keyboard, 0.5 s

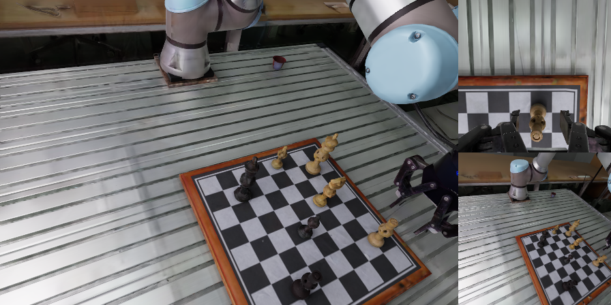R 389 393 241, 0 100 0, 43 0 -90, 52. Camera 500, 12 74 66, 99 -16 0

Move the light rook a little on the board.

> a5 r2 s2
